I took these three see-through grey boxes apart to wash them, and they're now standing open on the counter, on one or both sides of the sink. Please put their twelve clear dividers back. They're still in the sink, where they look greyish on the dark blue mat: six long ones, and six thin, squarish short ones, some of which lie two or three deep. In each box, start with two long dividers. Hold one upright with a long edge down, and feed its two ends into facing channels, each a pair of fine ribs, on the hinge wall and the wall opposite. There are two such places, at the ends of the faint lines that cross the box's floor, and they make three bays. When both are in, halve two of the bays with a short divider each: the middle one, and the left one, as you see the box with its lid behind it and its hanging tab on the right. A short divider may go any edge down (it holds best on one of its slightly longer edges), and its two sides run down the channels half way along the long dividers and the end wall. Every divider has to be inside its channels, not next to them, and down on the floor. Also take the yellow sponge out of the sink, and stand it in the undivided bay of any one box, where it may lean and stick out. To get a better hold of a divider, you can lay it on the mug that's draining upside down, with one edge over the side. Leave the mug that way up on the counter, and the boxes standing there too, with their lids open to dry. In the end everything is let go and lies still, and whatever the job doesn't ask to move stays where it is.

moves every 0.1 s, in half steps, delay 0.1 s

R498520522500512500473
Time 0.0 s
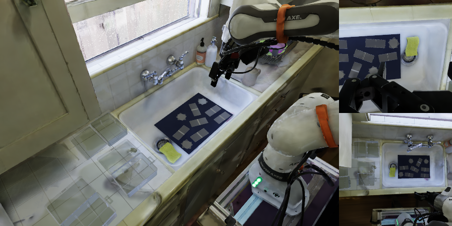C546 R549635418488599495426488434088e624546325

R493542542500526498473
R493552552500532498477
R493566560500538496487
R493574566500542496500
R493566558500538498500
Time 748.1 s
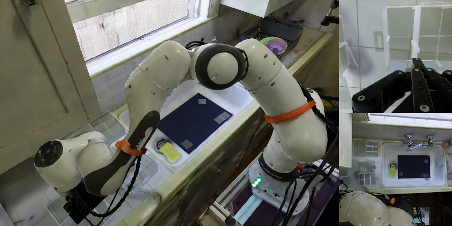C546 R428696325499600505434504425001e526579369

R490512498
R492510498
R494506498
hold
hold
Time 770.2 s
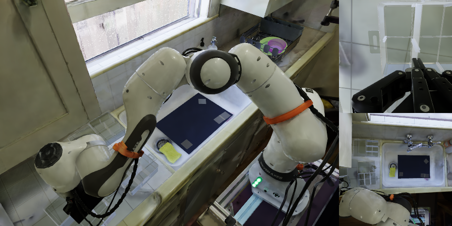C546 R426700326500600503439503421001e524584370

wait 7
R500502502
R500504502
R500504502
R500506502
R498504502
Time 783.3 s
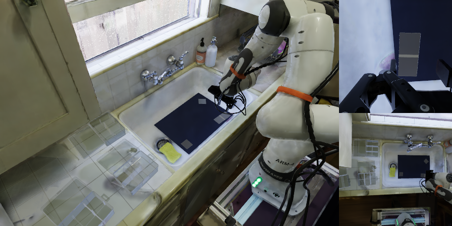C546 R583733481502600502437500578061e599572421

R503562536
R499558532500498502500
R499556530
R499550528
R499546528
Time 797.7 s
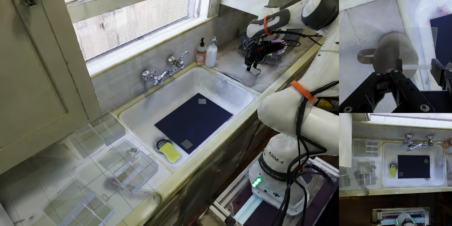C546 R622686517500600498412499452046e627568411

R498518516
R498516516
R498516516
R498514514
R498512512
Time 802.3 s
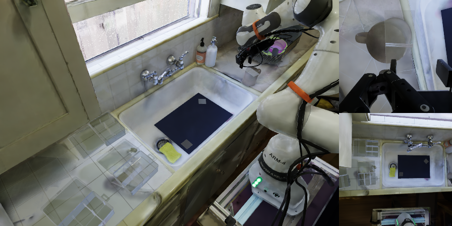C546 R610682519523596513416526453061e615561409

R469488465525502453500
R475488469525502453500
R477490473525502453500
R487492476525504453475
R493496478525504451475
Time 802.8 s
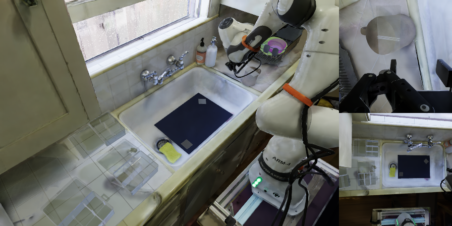C546 R603683516549582529428557460057e602558409

R500498482525504451479
R504504486525504451490
R510514492525504453500
R512522496525504453500
R514524498523502453500
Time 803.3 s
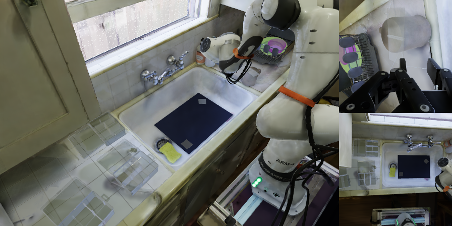C546 R602683514571558540449582472037e592561412

R514524500523502455500
R514520506521502458500
R514514510519504464500
R514510512515504470500
R516504514513504476500
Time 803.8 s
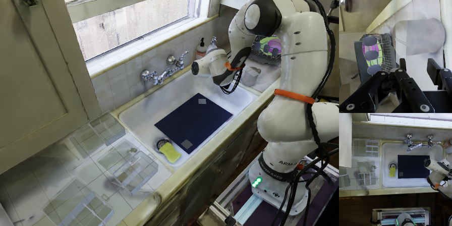C546 R603687514582533547471594484037e584569418

R516502512510504478500
R518500510508504480500
R520500510506504482500
R520500510506502484500
R524502511504502488500
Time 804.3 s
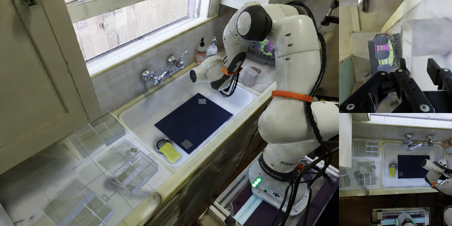C546 R606687516585523548479597489037e581574421

R528502511502504492500
R524502509500504494500
R522500508
R520500506
R520502506
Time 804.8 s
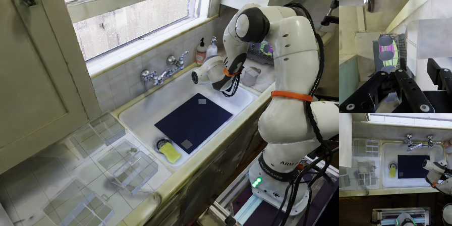C546 R609686518585519548483598492037e581576422

R522504506
R524504509
R520506506
R516510504
R512512502
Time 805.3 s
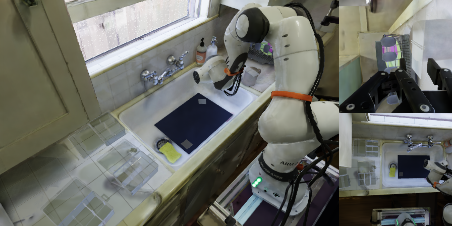C546 R612685519586517548484598493037e581576422

R508512500
R508512500
R508512500
R508510500
R504508502
R500506502
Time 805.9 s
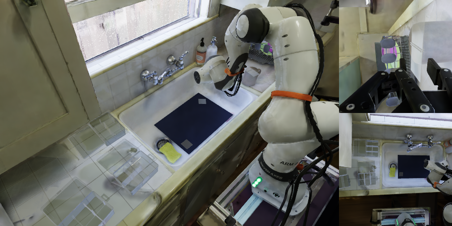C546 R613686519586518547484598492037e582577422

hold
hold
hold
hold
hold
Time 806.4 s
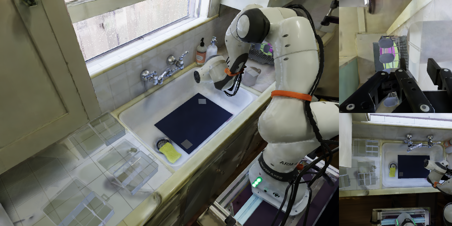C546 R613687519586519547484598491037e582577423

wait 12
R506498500
R512496504
R516496506
R518496510
R518496512
R516496514
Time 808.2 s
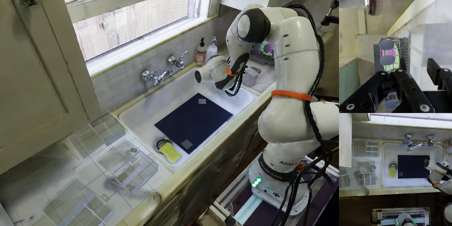C546 R615687519587518546484598491037e583577423

R510498514
R504498512
R500498510
R498500510
R498500510
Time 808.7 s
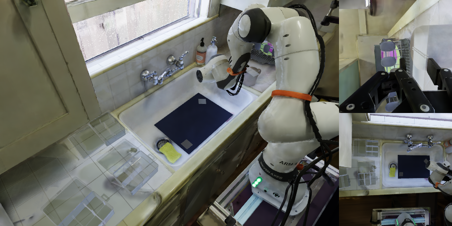C546 R617686520587518546484598491037e584577423

R498500510
R500498508
R500498504
hold
hold
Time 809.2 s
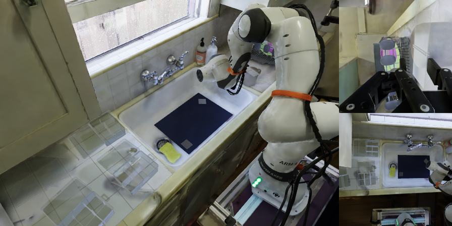C546 R617686521586519547484598491037e584577423

hold
hold
R498500500
hold
hold
hold
hold
hold
hold
hold
hold
R502500500
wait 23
R500502500500500500463
R500502500500500500463
R500502500500500500467
R500502500500500500477
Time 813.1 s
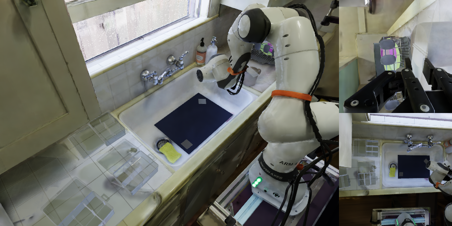C546 R617686521586519547484598491013e584577423

R500502500500500500487
hold
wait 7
R490480494
R480458486500500502499
R461450463498500506499
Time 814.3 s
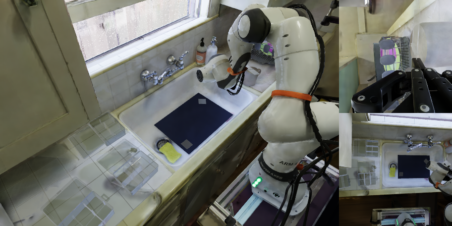C546 R616686521586519547484598491001e583576422

R447446441496502508499
R453454435494502508499
R452464421492502508499
R454472411492502510499
R450478401490504510499
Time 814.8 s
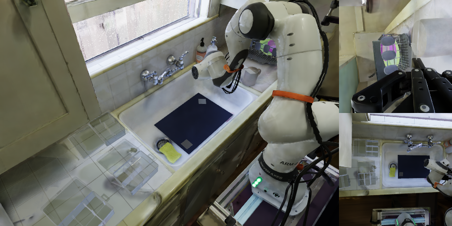C546 R606682515585524547479597490001e581570418

R464480417492502508499
R460478417494502508499
R460480413494504510499
R452482405494504512499
R462480419496504510499
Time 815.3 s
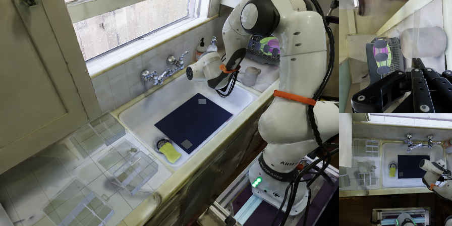C546 R598682504584530545474595485001e580565413

R460480417496502510499
R458480413496504512499
R452482405496504514499
R464482421498504510499
R462480419498502510499
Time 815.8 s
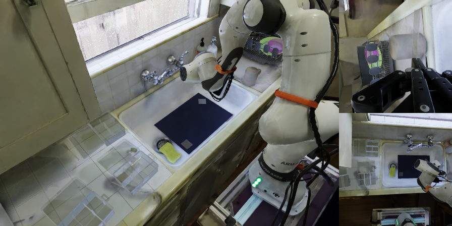C546 R588681493582537543468593481001e578560408

R460482415498504512499
R454482407498504514499
R466480421498504510499
R464478419498504510499
R462480415498504510499
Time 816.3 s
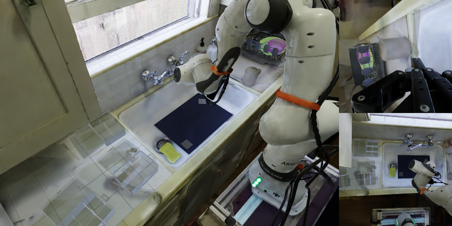C546 R578681481580544542462590478001e576556403

R456482409498504512499
R468482423500504510499
R466480421500502510499
R464482417498504510499
R458482409498504512499
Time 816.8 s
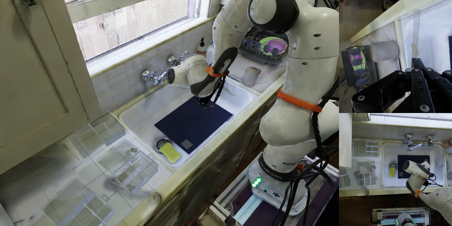C546 R569681470577550540456586476001e575553398

R470480425498504510499
R468480423500504510499
R466480421498504510499
R460482413498504512499
R470482427500504508499
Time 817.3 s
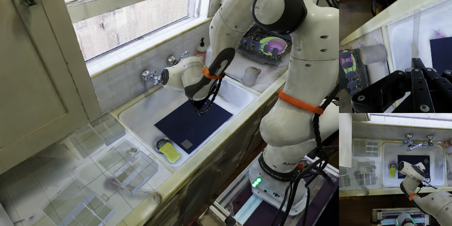C546 R558681457573558536449582472001e573549392

R470480425500504508499
R468482421500504510499
R462484413498504510499
R474482429500504508499
R472482427500504508499
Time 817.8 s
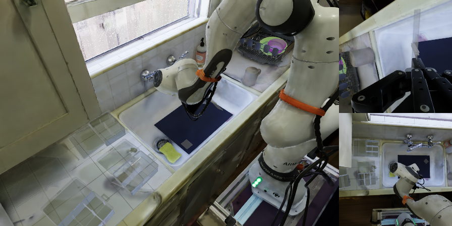C546 R548681445569563534444577470001e572547387

R468482423500504510499
R462484415498506510499
R474482429500504508499
R472482429500504508499
R470484427500504510499
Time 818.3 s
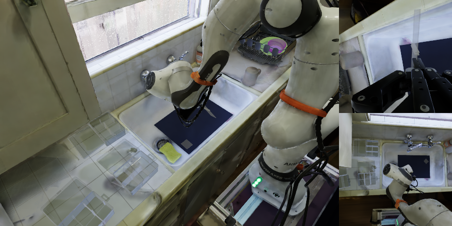C546 R539681433565569532439573468001e571546383

R464486419498506510499
R476484433500504508499
R474484431500504508499
R470484427500504508499
R462486419500506510499
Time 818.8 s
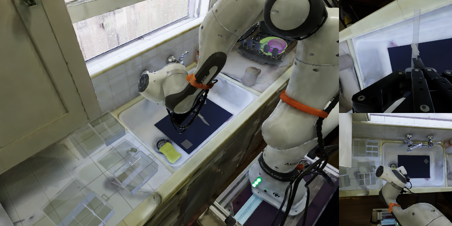C546 R530681422561574529435567466001e570545380

R473486435500506508499
R470484433500506508499
R464484433500506508499
R456484425500506510499
R465486439500504508499
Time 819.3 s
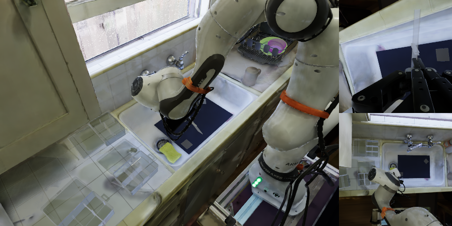C546 R522681411557578527431563465001e569544377

R463486435500504508499
R462488431498506508499
R454488423498508510499
R465488437498506508499
R463490435498506508499
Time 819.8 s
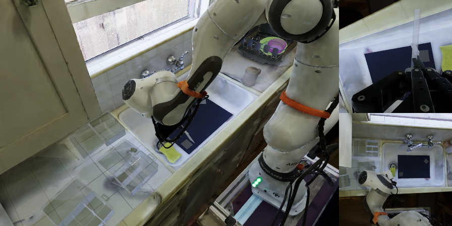C546 R513680399551582525426557463001e567544375

R460494431496506508499
R452494423496508510499
R463496435496506506499
R462496431496506506499
R458498429496508506499
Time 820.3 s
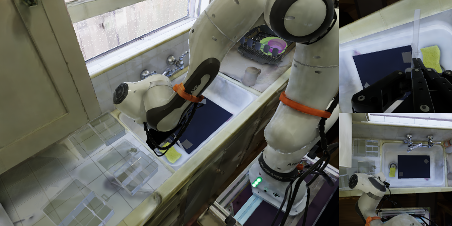C546 R504679389546586523423551462001e565545373

R450498421494508508499
R462498433496508506499
R460500433496508506499
R456500431494508508499
R446500423494508508499
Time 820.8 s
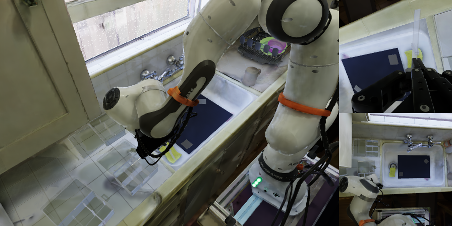C546 R493679377540590520419544462001e562546374

R459500435494506506499
R456500433494506506499
R452500431494506506499
R444500425494508508499
R457500439496508506499
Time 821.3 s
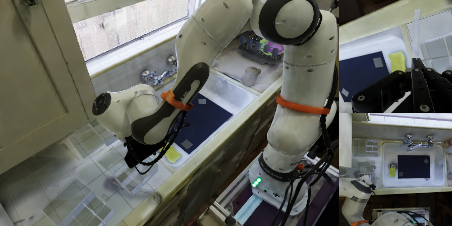C546 R483679366533593516416537460001e558549375

R453500439496506506499
R449502439496506506499
R440502433496506508499
R453502447496506506499
R447504447498504506499
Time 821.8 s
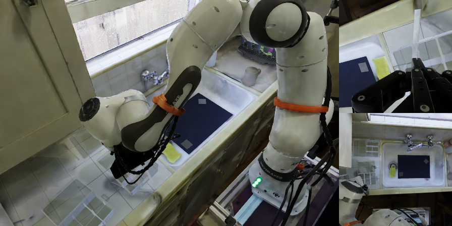C546 R473679354528595512413530460001e552553376

R443506449498504508499
R431506442498504508499
R447506453498506506499
R445508453498506506499
R439508453498506508499
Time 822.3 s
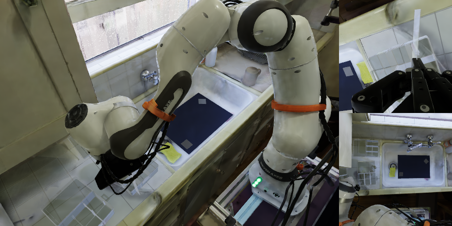C546 R462680345522597509411524460001e546557376

R429508446498504508499
R445506457500504506499
R441508455500504506499
R435508453500506508499
R425508448498506510499
